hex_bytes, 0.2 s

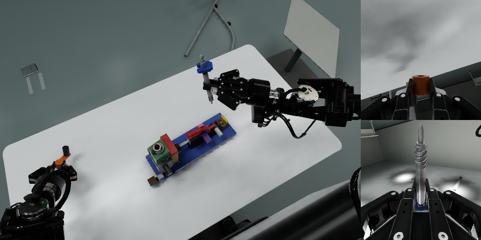R 76 553 386, -99 -8 14, -13 -12 -98, 15. L -408 793 227, -24 68 69, -97 -23 -11, 27. Camera 847, 0 89 45, 100 0 0

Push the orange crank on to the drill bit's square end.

7D382B8127FB80F7B6FFF77D7C37B28177DE7FAFFF
